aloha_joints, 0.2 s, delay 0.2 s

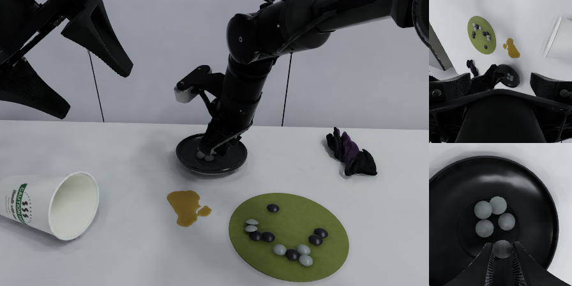R joints 29 142 -118 -5 45 -28, 507 -29 33, 35 18 -92, 82 -54 20, 14. L joints -11 96 -67 -43 53 22, 351 124 203, 20 -59 -78, 21 81 -55, 100. Camera 10 -10 337, 86 -1 -52, 0 -100 1
[-0.193, 1.668, -1.177, -0.757, 0.930, 0.376, 1.00, 0.500, 2.471, -2.053, -0.080, 0.793, -0.484, 0.14]

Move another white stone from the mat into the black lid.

[-0.193, 1.668, -1.177, -0.757, 0.930, 0.376, 1.00, 0.500, 2.471, -2.054, -0.080, 0.796, -0.484, 0.28]
